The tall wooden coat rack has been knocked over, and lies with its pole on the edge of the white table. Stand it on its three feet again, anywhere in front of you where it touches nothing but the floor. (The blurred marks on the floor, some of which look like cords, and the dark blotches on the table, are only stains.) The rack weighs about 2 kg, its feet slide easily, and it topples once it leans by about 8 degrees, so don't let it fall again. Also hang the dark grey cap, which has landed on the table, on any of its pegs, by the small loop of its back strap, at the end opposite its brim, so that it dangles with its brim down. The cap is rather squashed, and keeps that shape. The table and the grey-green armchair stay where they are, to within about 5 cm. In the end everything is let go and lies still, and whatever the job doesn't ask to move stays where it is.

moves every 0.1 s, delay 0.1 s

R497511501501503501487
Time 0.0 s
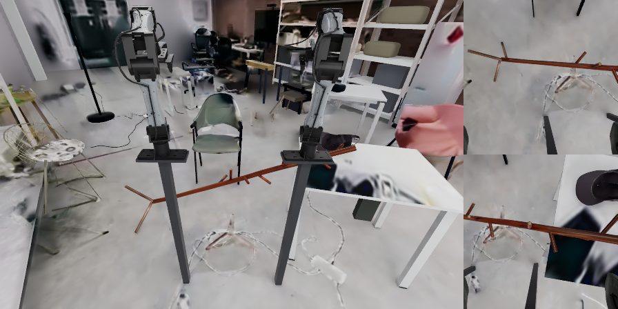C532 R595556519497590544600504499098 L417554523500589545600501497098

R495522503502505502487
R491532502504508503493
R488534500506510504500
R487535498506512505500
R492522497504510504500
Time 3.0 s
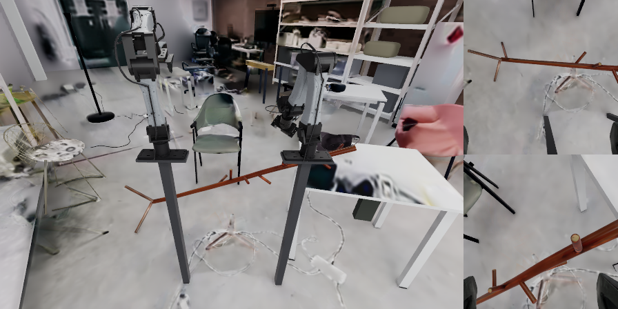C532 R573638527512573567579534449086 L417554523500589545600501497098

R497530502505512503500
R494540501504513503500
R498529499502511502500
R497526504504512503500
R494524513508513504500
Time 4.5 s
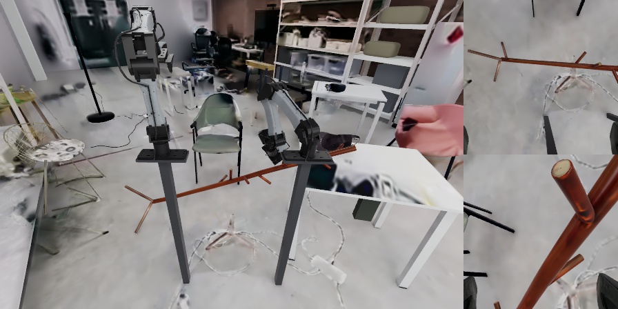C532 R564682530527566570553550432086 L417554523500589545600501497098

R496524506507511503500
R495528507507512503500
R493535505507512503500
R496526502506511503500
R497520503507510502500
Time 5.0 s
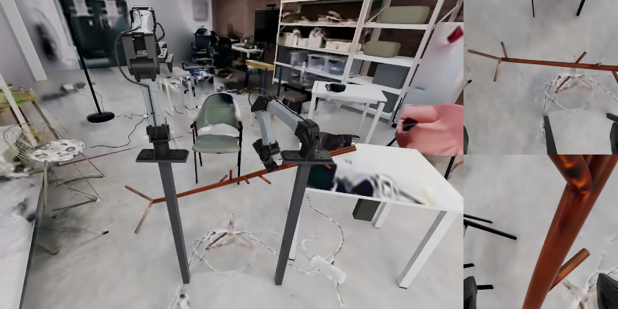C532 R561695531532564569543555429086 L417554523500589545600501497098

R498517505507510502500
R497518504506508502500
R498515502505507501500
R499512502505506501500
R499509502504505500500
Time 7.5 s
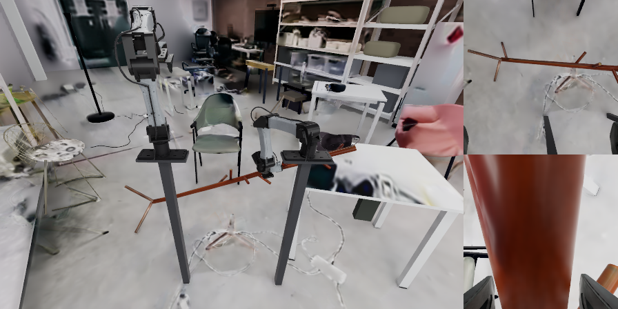C532 R565717545541558571521569431061 L417554523500589545600501497098

R501502502
R501502502
R501501502499499500460
R501501501499499500460
R500501500500499500460
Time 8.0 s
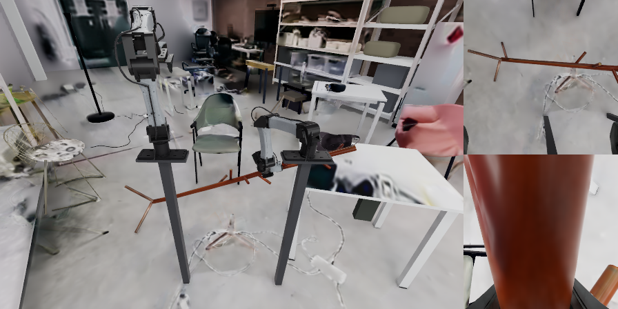C532 R565717545540559570522568430037 L417554523500589545600501497098

R500500501501500501468
R500500500501501501469
R500500500501501501469
R500489500
R501477501500501499490
R500455503500501497490
R500433505501501494490
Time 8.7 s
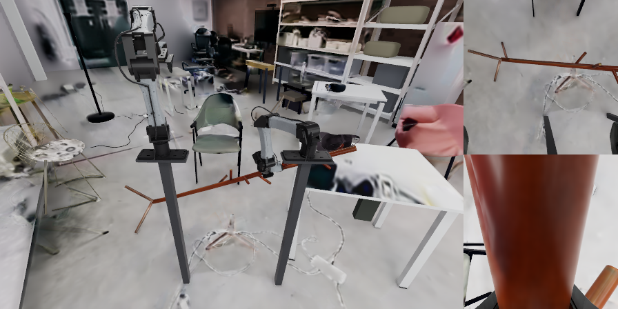C532 R565717543539561569522566429033 L417554523500589545600501497098

R499412515503501489490
R497421527507500487490
R497415531509500486490
R499433526510500487490
R500420523510501486490
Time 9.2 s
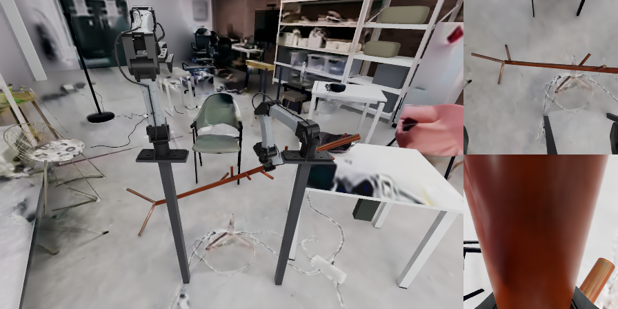C532 R566701539540566564524560423033 L417554523500589545600501497098

R499431525510501487490
R499416525510501485490
R499429525511501486490
R500416523511501484490
R501429521511502486490
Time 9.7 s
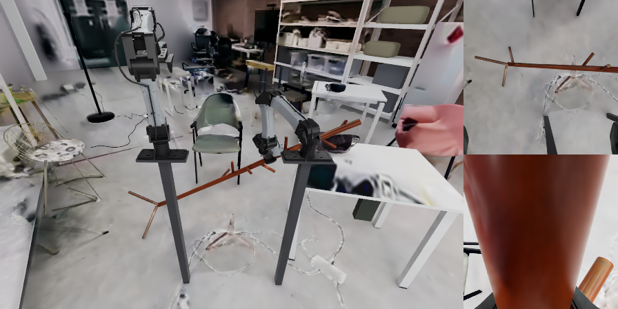C532 R565689540542566563527557422033 L417554523500589545600501497098

R502414522511502484490
R503427520512502485490
R503414521512502483490
R504427518512502484490
R504412520512502483490
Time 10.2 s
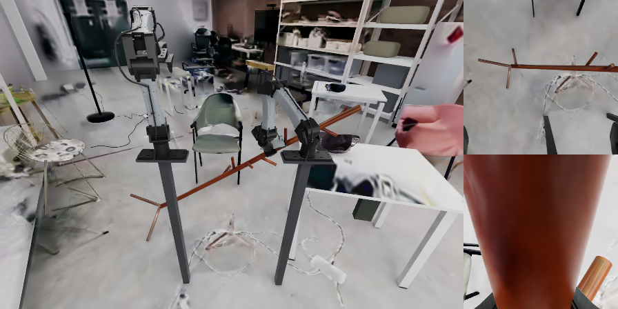C532 R565675541544565561531553421033 L417554523500589545600501497098

R506424519512502484490
R506411519512502482490
R506424518513502483490
R506411517513502482490
R507423516513502483490
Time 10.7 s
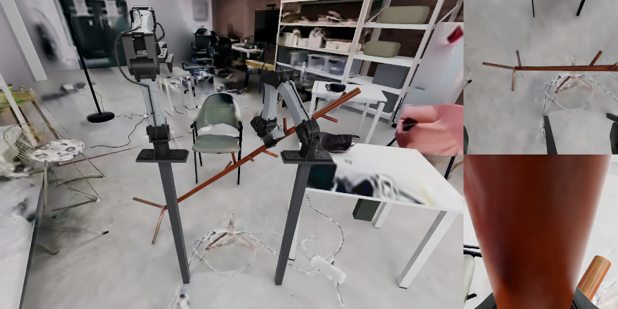C532 R564663542547564561535550421033 L417554523500589545600501497098

R507409517513502481490
R507422516513502482490
R507430516514503484490
R507419517514502482490
R507424516514503483490
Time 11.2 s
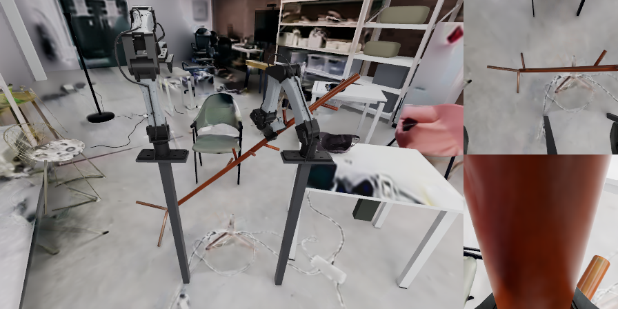C532 R564652543549562561539546420033 L417554523500589545600501497098

R506427518515502484490
R506415521514502481490
R506421520514502482490
R505423521516502483490
R507412521515501480490
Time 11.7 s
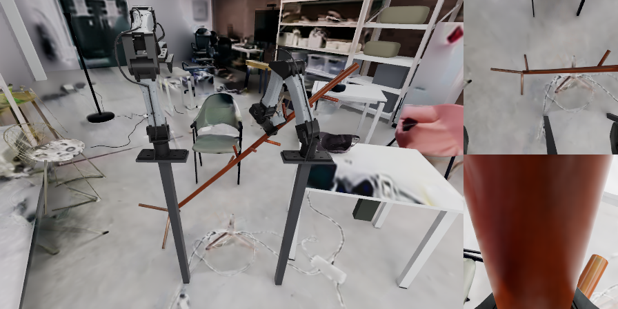C532 R564643543551561560542543420033 L417554523500589545600501497098

R507417520515502481490
R506420521516502482490
R507430518516502483490
R507415521515502480490
R507416521515502481490
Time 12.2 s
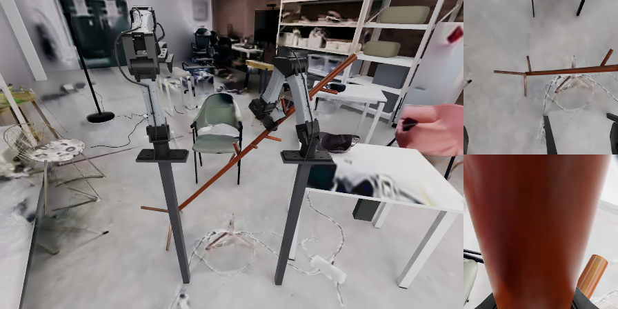C532 R564637545552560561544542421033 L417554523500589545600501497098

R506417521516502481490
R509427517516503482490
R508412520515502480490
R508413519515502480490
R508415519516502481490
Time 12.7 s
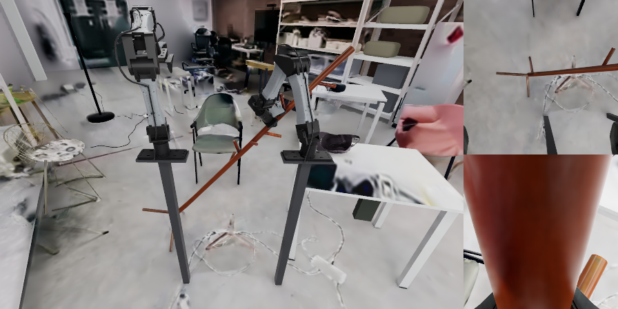C532 R563630547553558561548539421033 L417554523500589545600501497098

R510424515516503482490
R509410522515502479490
R509411522515502480490
R509414520516502480490
R512422514516503481490
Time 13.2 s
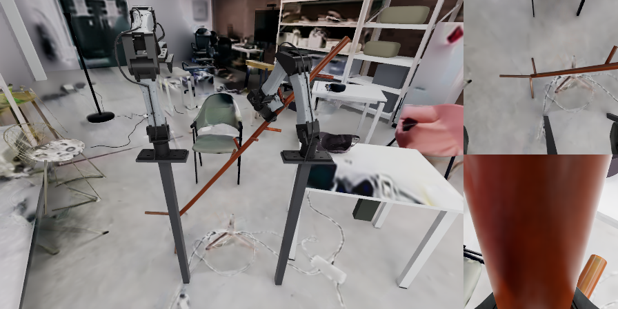C532 R562625550553556563552537423033 L417554523500589545600501497098

R513428511515505483490
R513429510515505483490
R513429511515505483490
R512412518515503480490
R513418516514504481490
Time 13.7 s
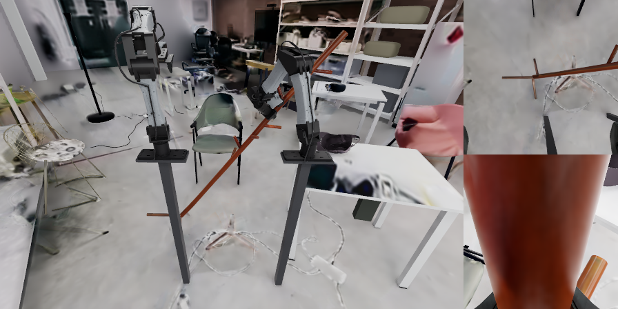C532 R561621552553554565555536425033 L417554523500589545600501497098

R511414527514501480490
R513431520513504483490
R510428527512502483490
R509427538512499483490
R511435531512501485490
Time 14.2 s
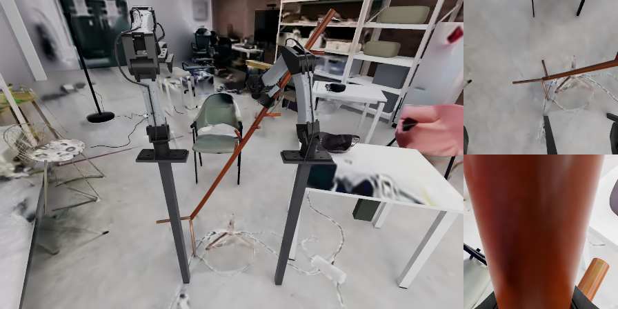C532 R558604563550544574569530435033 L417554523500589545600501497098

R510435538511499485490
R508445539511498487490
R505450545510495489490
R503456544509494491490
R501460544508492492490
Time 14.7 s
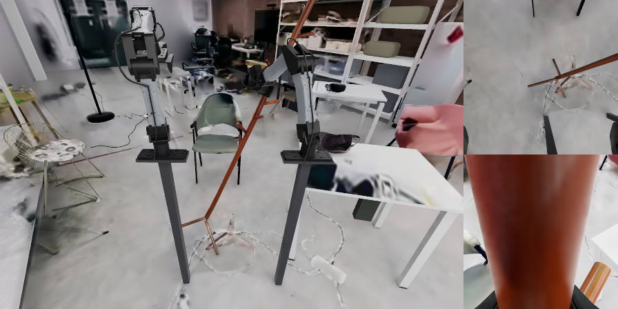C532 R556592579543534584582524448033 L417554523500589545600501497098

R499462545508489493490
R499465540508490494490
R497466541508487495490
R495465544508485495490
R495467538508487495490
